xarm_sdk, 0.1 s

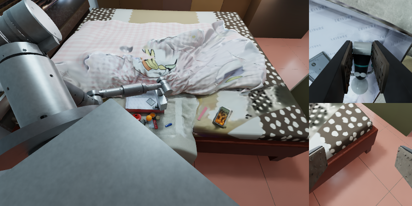R 729 -409 272, 74 -1 -68, -1 -100 0, 78. L 557 436 49, 10 9 -99, -51 -85 -13, 21. Base. Head 42 53. Camera 68 41 914, 45 41 -80, 67 -74 0
right.set_servo_cartesian([728.9, -408.7, 271.8, -179.7, -47.4, -1.0])
right.set_gripper_position(849)
left.set_servo_cartesian([556.7, 435.9, 49.3, -172.5, -2.3, -31.3])
left.set_gripper_position(227)
base.move(0.0, 0.0, 0.0)
head.move(41.8, 53.0)

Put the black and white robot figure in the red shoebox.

right.set_servo_cartesian([728.8, -408.8, 271.8, -179.7, -47.2, -1.0])
left.set_servo_cartesian([559.4, 439.5, 31.2, -172.4, -2.3, -31.2])
left.set_gripper_position(162)
